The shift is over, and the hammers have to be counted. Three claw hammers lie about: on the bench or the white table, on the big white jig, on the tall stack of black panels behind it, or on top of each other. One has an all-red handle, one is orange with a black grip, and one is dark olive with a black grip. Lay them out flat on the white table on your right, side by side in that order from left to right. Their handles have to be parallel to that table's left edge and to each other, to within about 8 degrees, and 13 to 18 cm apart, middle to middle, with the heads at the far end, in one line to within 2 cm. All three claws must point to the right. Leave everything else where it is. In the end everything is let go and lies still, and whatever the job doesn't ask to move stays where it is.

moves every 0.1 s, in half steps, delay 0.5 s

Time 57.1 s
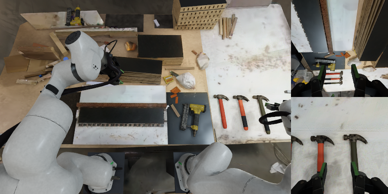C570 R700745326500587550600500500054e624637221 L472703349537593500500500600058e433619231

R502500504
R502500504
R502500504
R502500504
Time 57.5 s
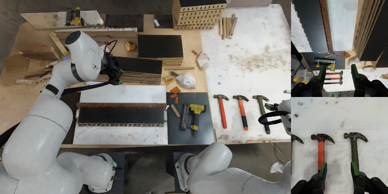C570 R699745326500587549600500500054e623636222 L472703349537593500500500600058e433619231

R502500504
R502500504
R502500504
R502500504
R502500504
R502500504
R504500502
R504500502
R504500502
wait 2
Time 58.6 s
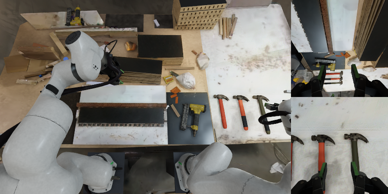C570 R699745327500587550600500500054e624636222 L472703349537593500500500600057e433619231

done
